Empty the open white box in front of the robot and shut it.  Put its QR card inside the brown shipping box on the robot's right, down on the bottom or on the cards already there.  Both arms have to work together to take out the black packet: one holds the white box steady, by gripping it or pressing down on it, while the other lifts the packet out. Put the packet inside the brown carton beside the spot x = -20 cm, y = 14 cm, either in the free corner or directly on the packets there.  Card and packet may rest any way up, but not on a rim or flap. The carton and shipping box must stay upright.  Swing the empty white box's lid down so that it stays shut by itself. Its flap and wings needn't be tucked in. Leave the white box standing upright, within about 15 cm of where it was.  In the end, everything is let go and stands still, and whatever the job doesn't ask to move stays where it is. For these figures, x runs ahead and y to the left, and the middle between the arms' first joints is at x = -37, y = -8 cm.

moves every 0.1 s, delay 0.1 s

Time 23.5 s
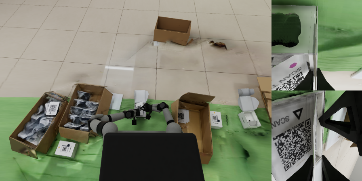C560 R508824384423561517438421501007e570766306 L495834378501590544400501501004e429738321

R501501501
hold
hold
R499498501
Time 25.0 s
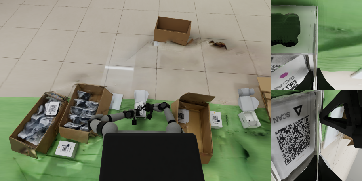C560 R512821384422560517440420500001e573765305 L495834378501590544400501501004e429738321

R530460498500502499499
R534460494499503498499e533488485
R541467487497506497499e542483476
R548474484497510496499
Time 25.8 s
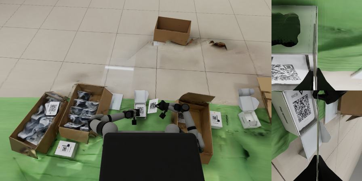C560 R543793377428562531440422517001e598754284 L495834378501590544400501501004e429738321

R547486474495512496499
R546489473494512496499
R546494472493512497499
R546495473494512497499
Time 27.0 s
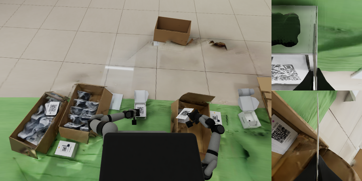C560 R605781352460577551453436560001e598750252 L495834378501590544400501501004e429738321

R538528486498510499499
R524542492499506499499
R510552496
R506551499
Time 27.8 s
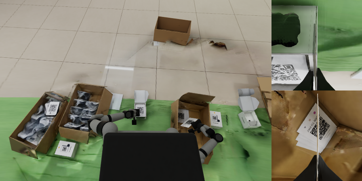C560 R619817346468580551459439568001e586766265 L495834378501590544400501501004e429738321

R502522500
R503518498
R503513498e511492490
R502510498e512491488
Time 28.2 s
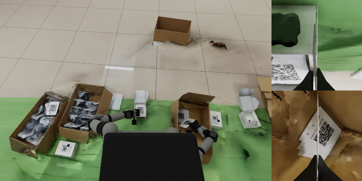C560 R619826347467578553460438567001e585767267 L495834378501590544400501501004e429738321

R502504495
R501501497
hold
hold
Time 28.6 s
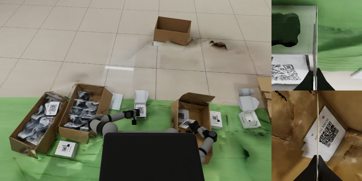C560 R619828346468579552460439568001e588765265 L495834378501590544400501501004e429738321

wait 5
R500502500
R500504500
R501505500
R501507499e507494495
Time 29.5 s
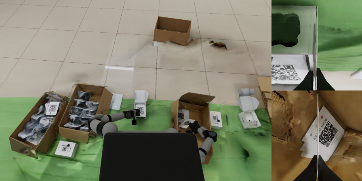C560 R619828347467578553460438567001e589764264 L495834378501590544400501501004e429738321

R501507499e508493495
R501506498
R500506499
R501506499
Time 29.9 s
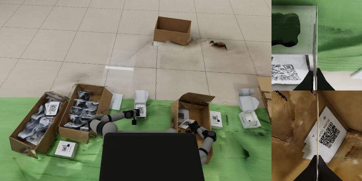C560 R619830347467578553460438567001e591763263 L495834378501590544400501501004e429738321

R501507499
R501507500
R501507500
R502505501
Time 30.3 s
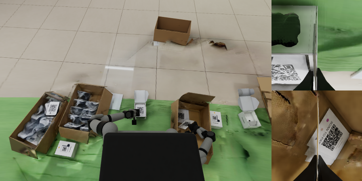C560 R619832346467578553460438567001e591762264 L495834378501590544400501501004e429738321

R502506500e504496500
R502507499e504497500
R500500500500500500500
R500500500
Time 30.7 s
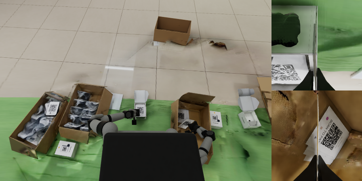C560 R619833347467578553459438567001e592761264 L495834378501590544400501501004e429738321

hold
hold
R501500499500500499522
R503500497500500499522
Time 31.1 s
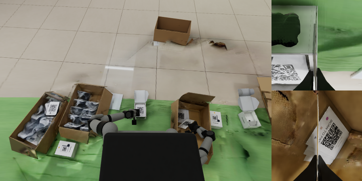C560 R619833347467578553459437567004e592761264 L495834378501590544400501501004e429738321

R506504492500500500515
R507506490
R508510487
R507511486
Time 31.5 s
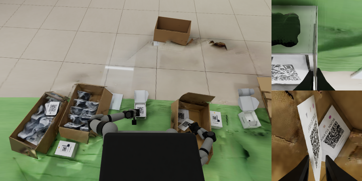C560 R621833345467577554460436566022e593761264 L495834378501590544400501501004e429738321

R508510486
R508509487
R501484496496496497500
R494459503493493495500
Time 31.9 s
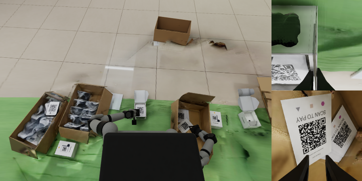C560 R623836340467579552459438567022e594759263 L495834378501590544400501501004e429738321

R491442513495491494500
R489445512496492495500e513483490
R489448509495492495500e522472487
R491450504491491493500
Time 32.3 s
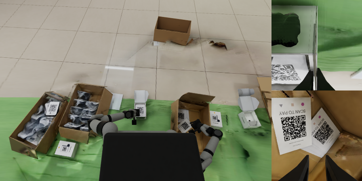C560 R619814344467584543449446567022e596756259 L495834378501590544400501501004e429738321

R482453511493490492500
R471460514495487492500
R458478515497486492500
R453490518499487492500e500504508
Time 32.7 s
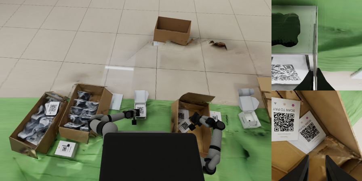C560 R611796350471590532434457561022e604745258 L495834378501590544400501501004e429738321

R447498518501487493500e496511510
R449499522503489494500
R450499523504489493500
R449500522504488494500
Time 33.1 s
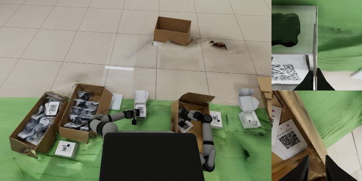C560 R589796357474593527420464549022e604746262 L495834378501590544400501501004e429738321

R449498523504487494500
R450498524504487493500
R449500523505488492500e504495535
R450502522505488492500e497502535
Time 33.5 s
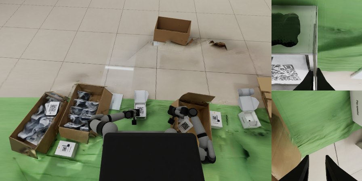C560 R568798364477594524410470533022e607744273 L495834378501590544400501501004e429738321

R451507520506489492500
R453509521508491492500
R451515516508492492500
R452521511507492493500
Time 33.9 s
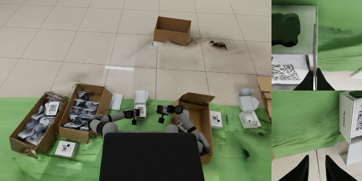C560 R547805369485595527403480516022e602750284 L495834378501590544400501501004e429738321

R455526508507493493500
R457530506506493492500
R459532504505494493500
R463532505505495493500
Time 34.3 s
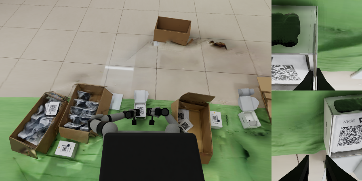C560 R529817371492594533401490504022e588762288 L495834378501590544400500501004e429738321

R478526504504497497500
R489520503
R501515504
R501513501
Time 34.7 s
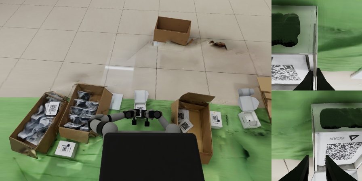C560 R521827372495593537400495500022e580767289 L495834378501590544400500501004e429738321

R496505500
R498502500
hold
hold
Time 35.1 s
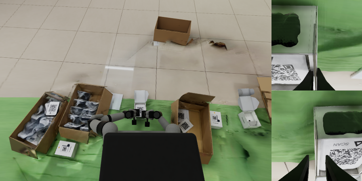C560 R521829372495593537400495500022e579768289 L495834378501590544400500501004e429738321

hold
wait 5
R500502500
R501504500
R501505500
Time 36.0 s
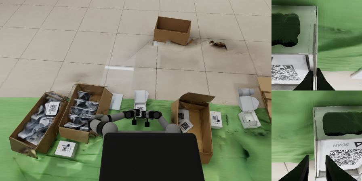C560 R521830372495593537400495500022e579768289 L495834378501590544400500501004e429738321

R501505500
R500504499
R500504500
R500505499
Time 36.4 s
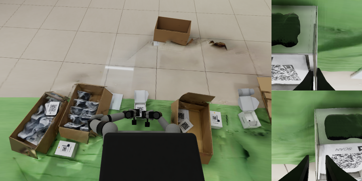C560 R521832372495593537400495500022e579768289 L495834378501590544400500501004e429738321

R501505499
R500505499
R500504499
R499504499
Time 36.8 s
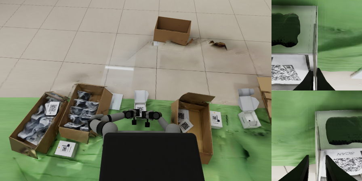C560 R522833372495593537400495500022e579768289 L495834378501590544400500501004e429738321

R500504500
R500504500
R500504500
R500500500
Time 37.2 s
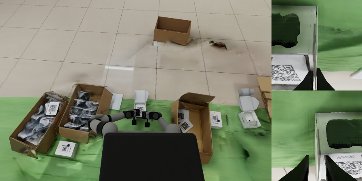C560 R522835372495593537400495500022e578768289 L495834378501590544400500501004e429738321

R500500500
hold
hold
R500501499500500500478
R500501499499500499478
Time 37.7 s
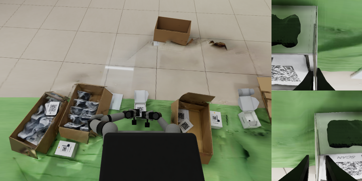C560 R521835373495593537400494500015e578768289 L495834378501590544400500501004e429738321

R500501499499500500492
hold
hold
hold
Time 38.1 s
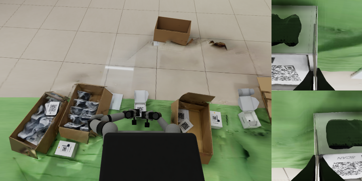C560 R521835373495593537400494500005e578768289 L495834378501590544400501501004e429738321

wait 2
L497501505496500498514
L495501510492500495512
L493500515492499494522
L496491525497499494514
L497489524499500496507
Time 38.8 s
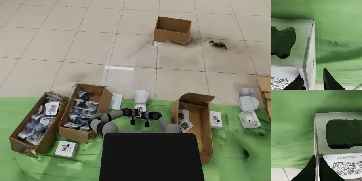C560 R521835373495593537400494500005e578768289 L493838377506595531400506501024e429738322

L498491520499500496512
L496494520498499496511
L496495518496500495517
L496495518497500495512
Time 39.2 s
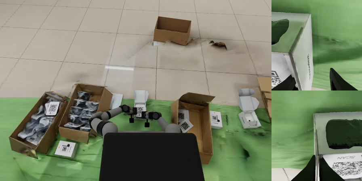C560 R521835373495593537400494500005e578768289 L491839379511597523401512501040e431737324

L498493517500500496507
L499494517500500497512
L497495517499500497511
L498494517499500496506
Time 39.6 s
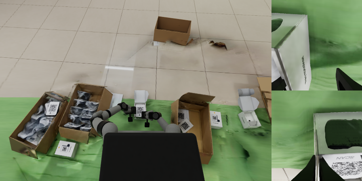C560 R521835373495593537400494500005e578768289 L489841380516597516401516501057e433738325

L501494516
L501495516
L501496515503499500500
L501496514503499500500
